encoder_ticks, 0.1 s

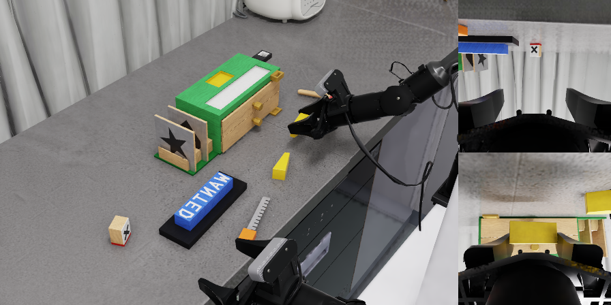R joints 37 82 -29 45 -25 -28, 337 -140 64, 85 22 -48, -23 97 4, 60. L joints 0 0 1 7 12 -9, 184 303 105, 99 2 -14, -2 100 -3, 89. Camera -188 752 806, 49 -60 -63, -78 -63 0
2469,2979,1718,2559,1764,1725,60,2045,2045,2065,2133,2181,1942,89

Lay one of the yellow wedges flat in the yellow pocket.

2402,2939,1659,2417,1858,1855,18,2045,2045,2065,2133,2181,1942,89
